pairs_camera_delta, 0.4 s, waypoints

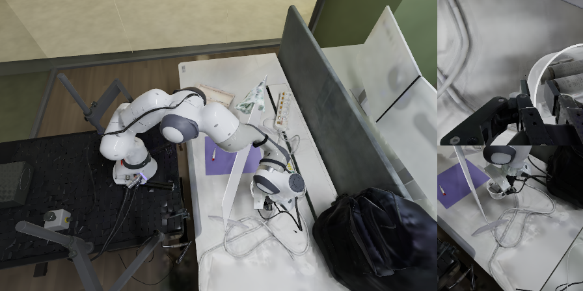R 212 259 1145, -19 37 91, 3 -92 38, 24. Camera 1185, 0 -53 -85

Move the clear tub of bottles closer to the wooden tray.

position x=+8 y=+5 z=+4 rotation rx=+1.0 ry=+0.9 rz=-0.7 grip=-1
